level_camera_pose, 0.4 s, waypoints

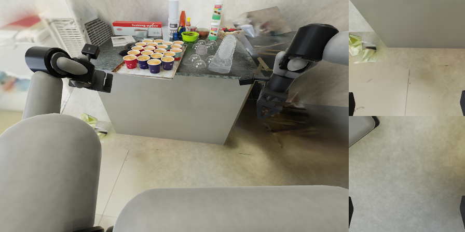R 319 326 371, 0 100 1, 53 -1 85, 89. L -293 296 477, -13 67 73, 98 20 -1, 89. Base. Camera 446, 1 70 71, 100 -1 0
R580582343500600501553499585089 L427574369487567573598520499089 B500500500

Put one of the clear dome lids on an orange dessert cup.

L427574369487567573598520500089 B520498507
